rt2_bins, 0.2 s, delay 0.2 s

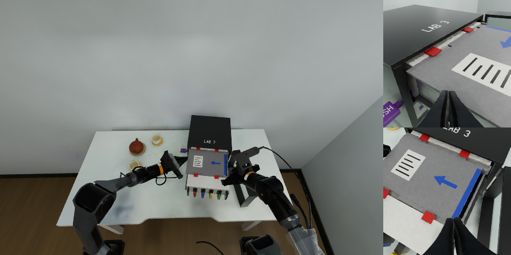R 264 -218 277, 62 25 -75, 38 -92 0, 0. L 378 -19 174, 48 -85 -24, -87 -49 1, 0. Camera -51 -34 945, 64 -2 -77, -3 -100 1

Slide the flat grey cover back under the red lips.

0 128 128 128 128 128 128 254 127 124 128 128 128 128 255
